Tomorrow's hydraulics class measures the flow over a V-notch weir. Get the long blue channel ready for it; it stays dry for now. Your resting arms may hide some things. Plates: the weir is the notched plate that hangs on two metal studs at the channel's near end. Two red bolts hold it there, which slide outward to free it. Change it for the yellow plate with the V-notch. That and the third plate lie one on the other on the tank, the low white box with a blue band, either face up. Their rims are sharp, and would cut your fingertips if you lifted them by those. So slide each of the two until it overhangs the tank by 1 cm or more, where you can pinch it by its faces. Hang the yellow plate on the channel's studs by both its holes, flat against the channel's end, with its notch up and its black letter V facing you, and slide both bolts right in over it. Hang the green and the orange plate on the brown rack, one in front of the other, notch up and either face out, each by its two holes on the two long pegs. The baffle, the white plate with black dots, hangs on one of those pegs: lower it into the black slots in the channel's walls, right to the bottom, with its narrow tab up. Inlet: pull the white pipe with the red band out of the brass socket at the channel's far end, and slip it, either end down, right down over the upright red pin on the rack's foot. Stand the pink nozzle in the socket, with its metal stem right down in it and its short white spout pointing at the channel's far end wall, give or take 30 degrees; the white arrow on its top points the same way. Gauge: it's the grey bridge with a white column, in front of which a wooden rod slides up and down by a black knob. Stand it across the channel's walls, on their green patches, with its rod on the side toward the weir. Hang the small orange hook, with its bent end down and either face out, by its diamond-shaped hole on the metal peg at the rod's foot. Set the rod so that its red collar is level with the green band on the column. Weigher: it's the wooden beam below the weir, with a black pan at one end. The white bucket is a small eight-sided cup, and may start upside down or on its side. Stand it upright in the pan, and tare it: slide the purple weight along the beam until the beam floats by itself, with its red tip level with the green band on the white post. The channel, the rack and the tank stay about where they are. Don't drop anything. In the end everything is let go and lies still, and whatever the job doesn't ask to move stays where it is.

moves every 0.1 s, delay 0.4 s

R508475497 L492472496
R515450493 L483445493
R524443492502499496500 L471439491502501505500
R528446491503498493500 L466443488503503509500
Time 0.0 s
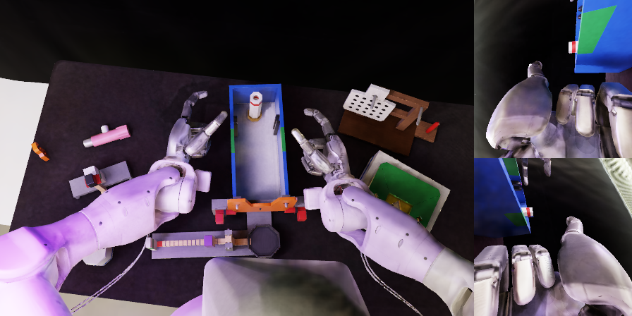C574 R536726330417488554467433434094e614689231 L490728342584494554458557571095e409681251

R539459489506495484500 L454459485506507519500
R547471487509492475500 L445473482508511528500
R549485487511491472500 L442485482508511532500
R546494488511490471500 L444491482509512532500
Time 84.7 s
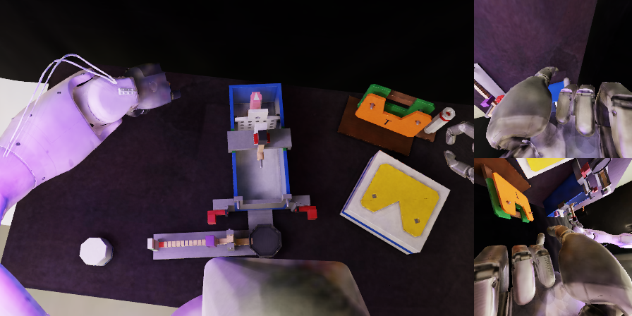C574 R601694308449579533479526406012e633660192 L450723344479592534579496561026e408636257

L443518482499499505500
L443519480499499506500
L443520479498499506500
L443520479498499506500e497503496
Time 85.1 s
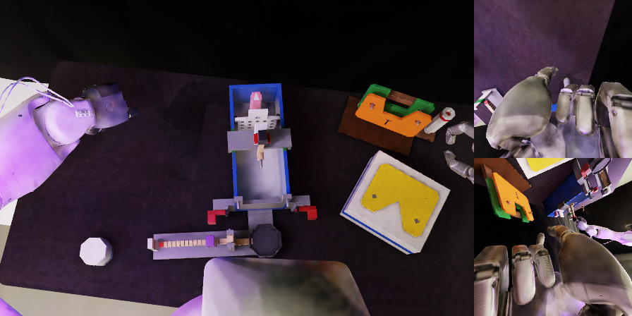C574 R601694308449579533479526406012e633660192 L425731337471590533578502563026e401637250

L443521479498499506500e500503500
L444519481498500506500
L444520479497500506500
L468512487498500504500
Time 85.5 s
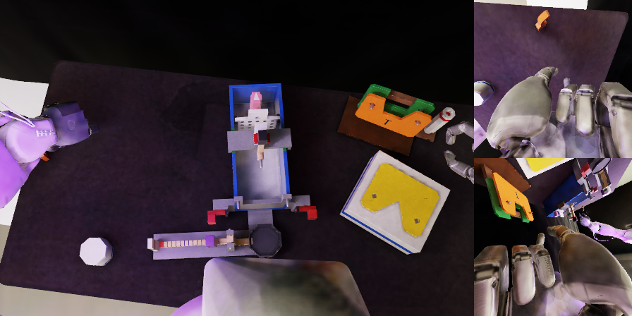C574 R601694308449579533479526406012e633660192 L399739329462587531576510564026e397640246

L493503496
hold
hold
hold
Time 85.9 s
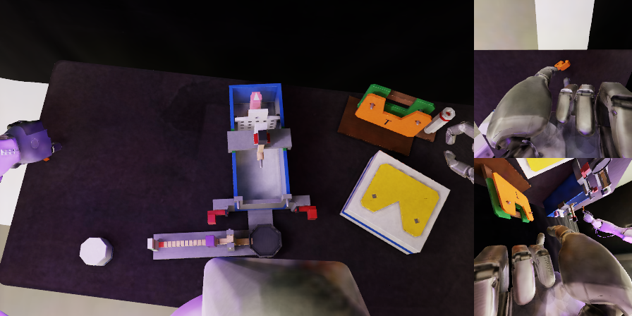C574 R601694308449579533479526406012e633660192 L379746323455585528575518564026e397643246

hold
L498506502500505500500
L497511504500510500500
L498511505500508500500
L498509504500504500500
L499508504e510507513
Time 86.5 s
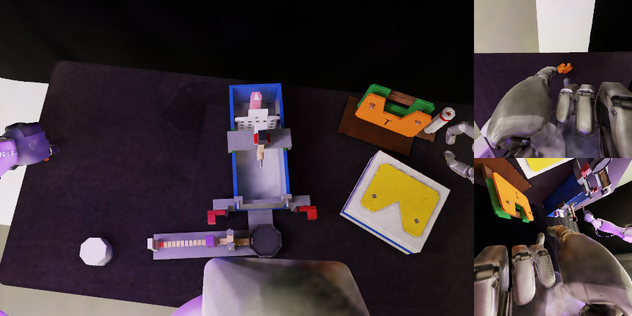C574 R601694308449579533479526406012e633660192 L379747323456585530577518561026e397644247

L499508504e510507513
L500504503
hold
hold
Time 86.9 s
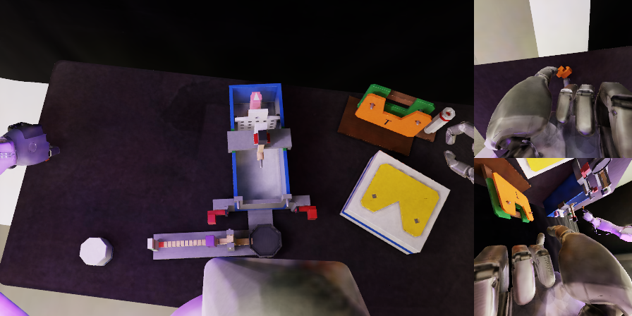C574 R601694308449579533479526406012e633660192 L377751325458585533581518556026e400648251

hold
L501500501500500499473
L500500501500500499473
L500501500500500500494
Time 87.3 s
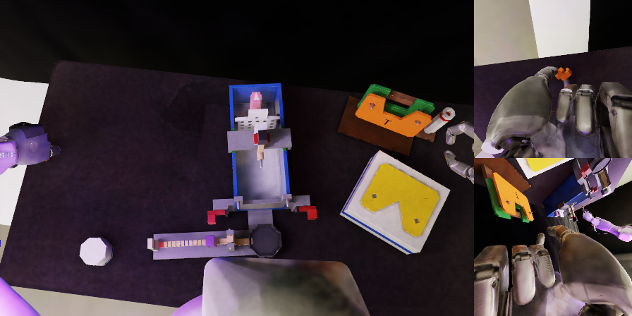C574 R601694308449579533479526406012e633660192 L377752326458585533581518555026e402650253

L501501500500500500495
L500500500500500500495
hold
hold
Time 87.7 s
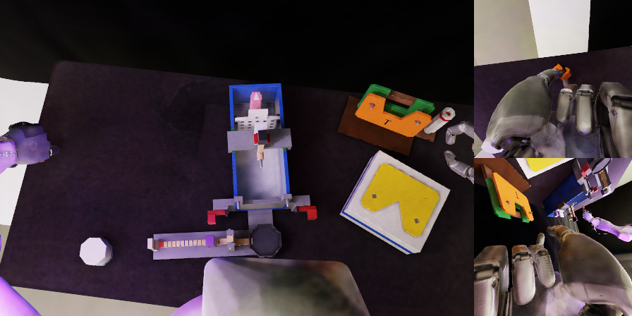C574 R601694308449579533479526406012e633660192 L377752326459585533581518555007e402650253

R500500500500500500526 L500489500
R500500500500500500526 L500479500
R500500500500500500514 L512471500500500498495
L524468499501501496495
L541470500502501492495
